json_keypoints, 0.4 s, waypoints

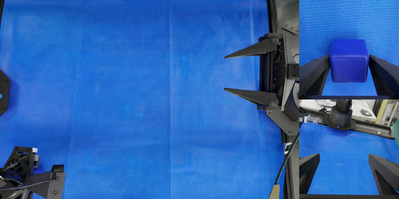R 3 -181 288, 1 100 -5, 98 0 20, 56. L -220 281 38, -1 0 -100, -100 9 1, 41. Camera -160 5 801, 20 -4 -98, 1 -100 5
{"right": {"points": [2.1, -300.9, 293.7, -34.2, -181.1, 279.9, 40.6, -181.0, 295.5]}, "left": {"points": [-218.8, 281.3, 158.1, -250.3, 283.5, 38.4, -189.9, 278.2, 37.8]}}

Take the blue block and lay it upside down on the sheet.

{"right": {"points": [0.9, -288.6, 263.5, -35.1, -168.9, 247.7, 37.9, -168.4, 270.4]}, "left": {"points": [-174.4, 274.2, 205.6, -207.2, 249.2, 92.4, -187.6, 249.7, 88.4]}}
